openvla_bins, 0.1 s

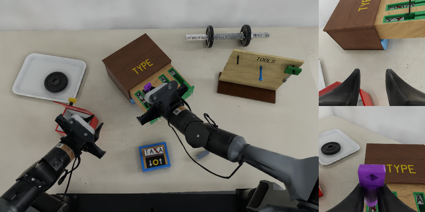R -31 -42 697, -58 -49 65, 77 -59 25, 16. L -196 51 722, 34 -49 80, 73 67 10, 31. Camera 865, 1 -38 -92

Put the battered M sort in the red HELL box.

128 128 128 128 128 128 0 129 128 128 128 128 128 73
